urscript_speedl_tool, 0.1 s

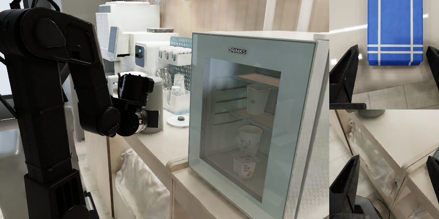R -58 260 671, 11 31 94, 99 0 -11, 71. L -279 479 1412, 62 76 19, 30 0 -95, 71. Camera 494, 0 33 94, 100 -1 0

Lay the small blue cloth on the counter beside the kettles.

speedl(in_tool([0.000, 0.000, 0.000, 0.00, 0.00, 0.00]), a=5) # right
rq_move(55) # right
speedl(in_tool([0.022, 0.002, -0.045, 0.00, 0.00, 0.00]), a=5) # left
rq_move(54) # left
